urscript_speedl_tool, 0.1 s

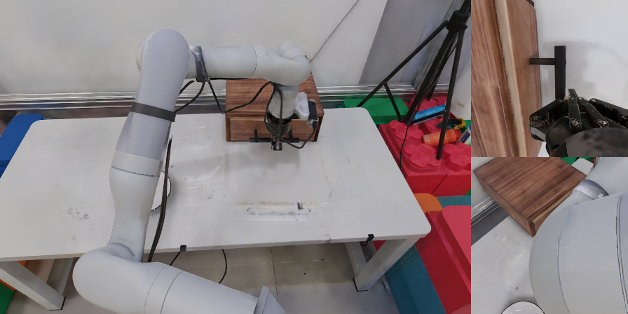R 137 765 738, 1 98 20, -1 20 -98, 0. Camera 829, 0 74 67, 100 0 0

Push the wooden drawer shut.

speedl(in_tool([-0.001, -0.007, 0.002, 0.00, 0.00, 0.00]), a=5)
rq_move(255)
